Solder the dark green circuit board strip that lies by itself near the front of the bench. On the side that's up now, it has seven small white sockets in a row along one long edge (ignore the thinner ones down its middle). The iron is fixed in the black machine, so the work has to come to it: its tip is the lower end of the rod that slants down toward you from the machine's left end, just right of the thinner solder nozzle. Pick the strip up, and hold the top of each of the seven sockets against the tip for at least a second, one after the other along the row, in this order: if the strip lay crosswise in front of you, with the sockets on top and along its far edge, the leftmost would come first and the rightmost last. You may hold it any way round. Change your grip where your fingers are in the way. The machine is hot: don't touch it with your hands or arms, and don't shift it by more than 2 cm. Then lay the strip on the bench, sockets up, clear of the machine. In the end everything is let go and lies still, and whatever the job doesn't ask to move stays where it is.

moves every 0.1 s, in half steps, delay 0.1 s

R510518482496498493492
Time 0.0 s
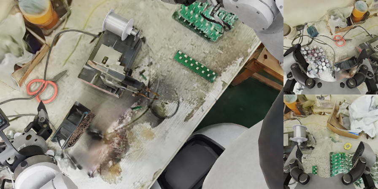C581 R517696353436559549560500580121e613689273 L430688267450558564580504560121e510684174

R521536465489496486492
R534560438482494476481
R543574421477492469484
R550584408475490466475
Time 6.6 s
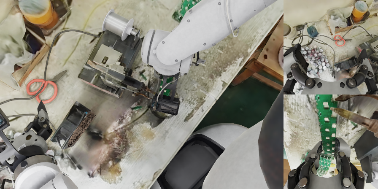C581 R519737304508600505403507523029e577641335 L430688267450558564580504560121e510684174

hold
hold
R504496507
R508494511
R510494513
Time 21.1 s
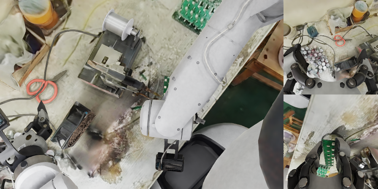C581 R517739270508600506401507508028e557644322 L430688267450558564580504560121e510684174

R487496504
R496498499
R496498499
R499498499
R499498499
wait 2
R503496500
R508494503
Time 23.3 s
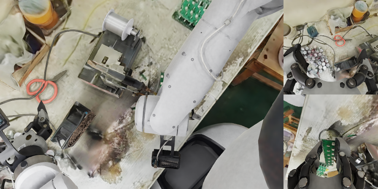C581 R515736271507600506401507508028e553636322 L430688267450558564580504560121e510684174

hold
R500498503
Re492486497
Re492488497
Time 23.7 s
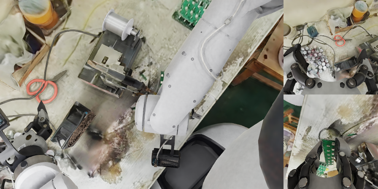C581 R515736272507600507401507509028e553635322 L430688267450558564580504560121e510684174

hold
hold
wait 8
R500506500
R501512499
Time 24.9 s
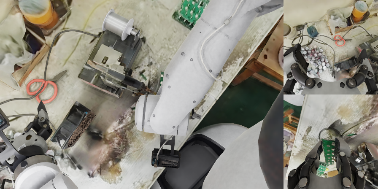C581 R515736271507600506401507508028e552634322 L430688267450558564580504560121e510684174

R500512492
R500508483
R499504484
R499500487
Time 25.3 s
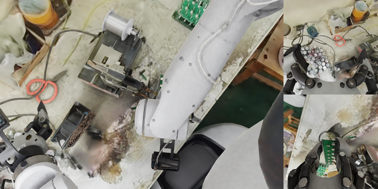C581 R515737269507600507401506508028e551635321 L430688267450558564580504560121e510684174

R497498489
R496498487
R497500492
R499498496
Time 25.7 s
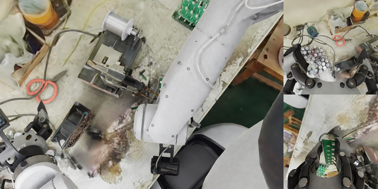C581 R515737267507600507401506508028e550635319 L430688267450558564580504560121e510684174

R500496500
Re494488497
Re493486499
R500498503
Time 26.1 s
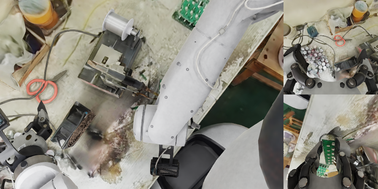C581 R515736266507600506401507509028e549635319 L430688267450558564580504560121e510684174

hold
R501498501
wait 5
R499498501
R499498501
hold
hold
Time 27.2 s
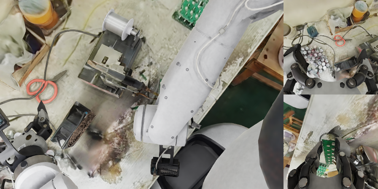C581 R515736267507600507401507508028e549634319 L430688267450558564580504560121e510684174

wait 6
R501506499
R501510499
R503510489
R504510479
R504506482
R503502477
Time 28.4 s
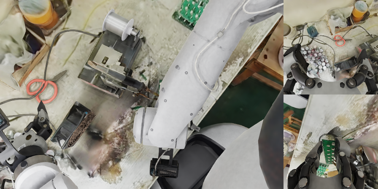C581 R514737266507599508401506509028e548634318 L430688267450558564580504560121e510684174

R502500473
R502498470
R502498473
R503496477
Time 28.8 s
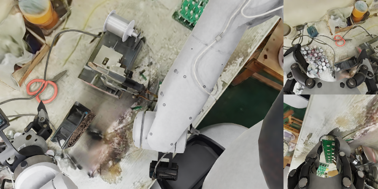C581 R514737265507599509401506509028e547634317 L430688267450558564580504560121e510684174

R503496480e490490493
R504496482e490488493
hold
R504500499
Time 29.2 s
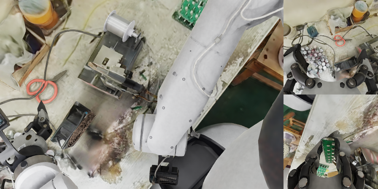C581 R514736262507600507401506509028e546633316 L430688267450558564580504560121e510684174

R503500497
R503500497
R503500497
R503500497
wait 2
R503500497
R503500500
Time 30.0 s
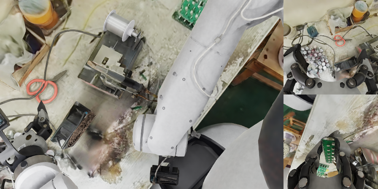C581 R514735262507600507401506509028e546633316 L430688267450558564580504560121e510684174

R503498500
R501500501
hold
Re494492497
